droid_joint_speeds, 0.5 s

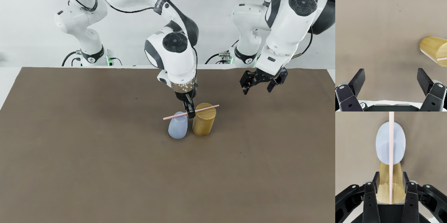R joints 40 20 -1 -96 13 123 116, 495 60 132, -3 21 -98, -99 -15 0, 46. L joints -21 -13 0 -122 -1 109 -22, 473 296 218, -2 -2 -100, 12 -99 2, 88. Camera 1035 -52 876, -59 3 -81, 2 100 2

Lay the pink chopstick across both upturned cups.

[-0.02, -0.12, -0.03, 0.06, -0.01, -0.19, -0.01, 0.48, 0.00, 0.00, 0.00, 0.00, 0.00, 0.00, 0.00, 0.00]
